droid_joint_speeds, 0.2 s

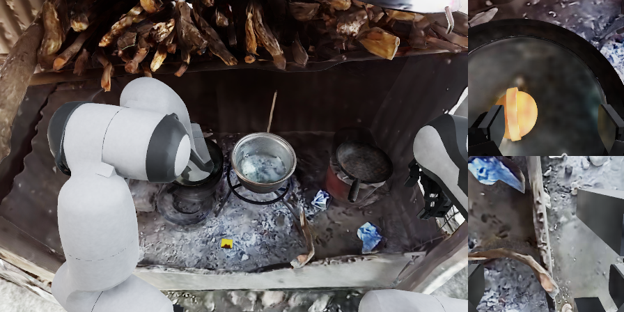R joints -4 -52 -5 -152 -4 98 39, 269 -355 507, -4 0 -100, -100 0 4, 85. L joints -21 19 14 -129 -122 167 86, 583 263 255, 60 -22 -77, -37 -93 -2, 64. Camera -123 55 1099, 64 5 -76, 8 -100 0

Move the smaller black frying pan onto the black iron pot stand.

[-0.04, -0.10, -0.06, 0.05, -0.05, -0.14, -0.08, 0.00, -0.05, -0.26, -0.10, -0.22, 0.34, 0.03, -0.21, 0.24]
